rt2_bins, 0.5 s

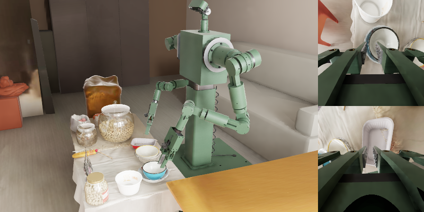R 357 -188 106, 36 25 -90, -36 -85 -38, 15. L 423 275 133, 35 -17 -92, 7 -98 20, 23. Base. Camera 915 1570 976, -32 -88 -34, -94 35 0

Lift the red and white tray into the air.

0 105 82 116 112 111 104 176 132 124 153 128 126 128 160 128 128 127
